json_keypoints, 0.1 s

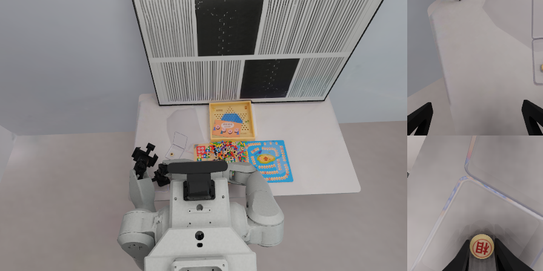R 319 258 11, -14 31 -94, 90 43 1, 25. L 467 312 169, 78 -1 -63, -35 -85 -41, 89. Camera -81 -17 1420, 46 -1 -89, -4 -100 -2
{"right": {"points": [335.9, 220.6, 123.9, 298.2, 248.3, 11.1, 339.1, 268.0, 11.4]}, "left": {"points": [374.3, 313.8, 245.1, 448.4, 266.1, 147.0, 486.2, 358.5, 191.6]}}

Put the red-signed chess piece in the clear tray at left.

{"right": {"points": [335.9, 220.6, 123.9, 292.5, 245.6, 11.0, 345.0, 270.8, 11.4]}, "left": {"points": [374.2, 313.8, 245.0, 448.4, 266.2, 147.1, 486.1, 358.5, 191.5]}}
